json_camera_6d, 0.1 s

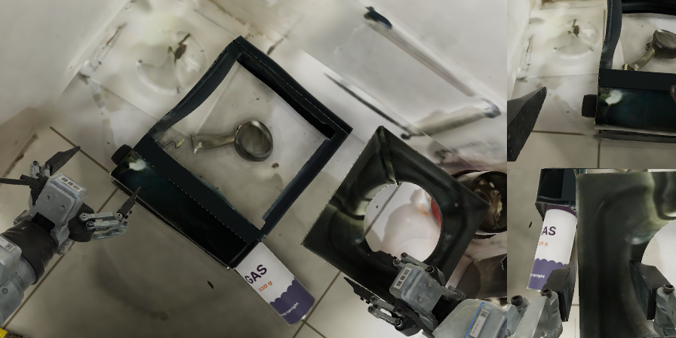R 150 140 683, -57 -25 79, 56 -82 14, 45. L -203 -2 676, 36 -57 74, 83 56 3, 101. Camera 869, 11 -9 -99
{"right": {"position": [0.150, 0.140, 0.683], "rotation": [-0.607, -0.520, -0.602, 0.558, -0.817, 0.143], "gripper": 0.045}, "left": {"position": [-0.203, -0.002, 0.676], "rotation": [0.434, -0.595, -0.676, 0.826, 0.563, 0.034], "gripper": 0.101}}

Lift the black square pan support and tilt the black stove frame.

{"right": {"position": [0.150, 0.141, 0.683], "rotation": [-0.607, -0.520, -0.601, 0.558, -0.817, 0.144], "gripper": 0.000}, "left": {"position": [-0.203, -0.003, 0.674], "rotation": [0.433, -0.593, -0.679, 0.826, 0.562, 0.036], "gripper": 0.101}}
